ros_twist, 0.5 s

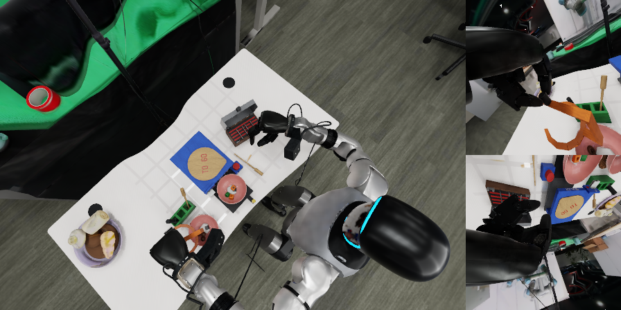R 322 -96 218, 13 61 -79, 79 41 45, 18, tips -8 74 127, 1 102 125, -44 51 62. L 323 316 235, 7 22 -97, -91 40 2, 14, tips -14 -77 124, -12 -100 123, -52 -48 59. Camera 248 129 950, 15 -19 -97, -80 -61 0

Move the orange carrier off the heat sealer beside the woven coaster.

right_twist: {linear: {x: 0.135, y: 0.189, z: -0.068}, angular: {x: -0.76, y: -0.32, z: -0.09}}
right_gripper: {position: 0.000}
right_thumb: {thumb_x: 0.001, thumb_y: 0.022, thumb_z: -0.007}
right_index: {index_x: 0.004, index_y: -0.017, index_z: -0.006}
right_middle: {middle_x: 0.000, middle_y: 0.000, middle_z: 0.000}
left_twist: {linear: {x: -0.078, y: 0.117, z: -0.085}, angular: {x: 0.00, y: 0.01, z: -0.09}}
left_gripper: {position: 0.000}
left_thumb: {thumb_x: 0.000, thumb_y: 0.000, thumb_z: 0.000}
left_index: {index_x: 0.000, index_y: 0.000, index_z: 0.000}
left_middle: {middle_x: 0.000, middle_y: 0.000, middle_z: 0.000}
